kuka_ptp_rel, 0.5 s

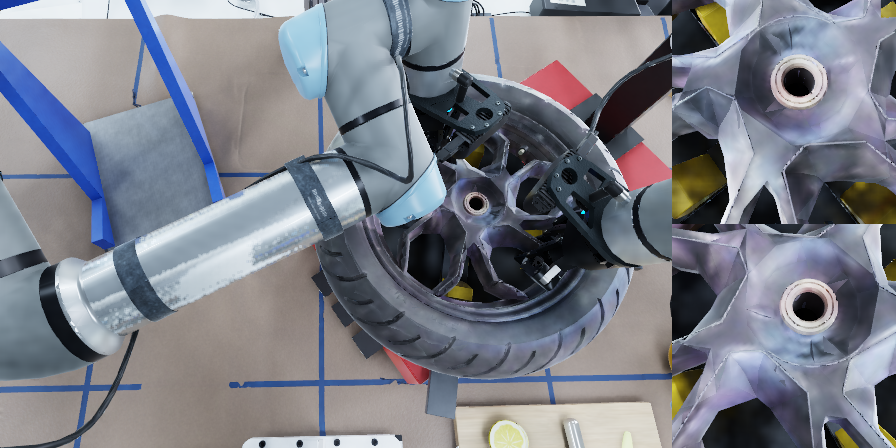R joints 38 -87 129 -81 112 19, 372 -306 203, 14 15 -98, 74 -68 0, 30. L joints -37 -170 -53 -91 -126 75, 515 -163 203, -16 -13 -98, -65 76 0, 29. Camera 211 -19 794, 33 -2 -94, -3 -100 1

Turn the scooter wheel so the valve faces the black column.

R: PTP_REL {A1 -0.18, A2 -0.04, A3 -0.43, A4 0.54, A5 -0.14, A6 0.12}
R: GRIP(20.5)
L: PTP_REL {A1 0.07, A2 -0.10, A3 0.70, A4 -0.63, A5 0.07, A6 -0.67}
L: GRIP(20.3)
